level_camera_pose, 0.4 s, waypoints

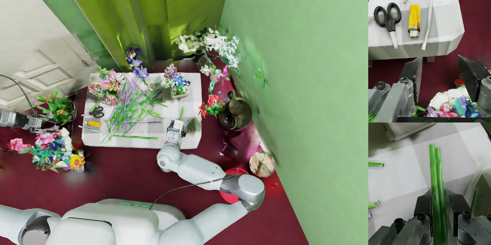R -19 1407 221, 16 75 64, 97 0 -23, 15. L -599 1329 177, 66 74 -8, -12 0 -99, 40. Camera 1441, 0 99 15, 100 0 0
R495852305516575564597500477015 L350832294566574492488500401040

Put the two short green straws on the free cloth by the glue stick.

R477838299501574567600500498010
